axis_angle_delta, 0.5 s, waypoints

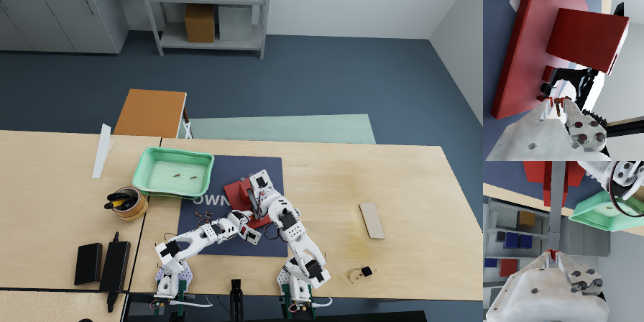R 202 -50 200, 73 44 -52, -53 85 -2, 0. L 180 -47 66, 51 -69 -51, 48 -26 84, 10. Camera -103 -3 871, 52 -1 -85, 2 -100 2

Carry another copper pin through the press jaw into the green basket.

right position: 0.0 0.0 0.0; rotation: -0.51 0.85 -0.10 0.1
left position: 1.0 -0.7 -0.6; rotation: -0.77 -0.57 0.30 1.6; gripper: 0.0
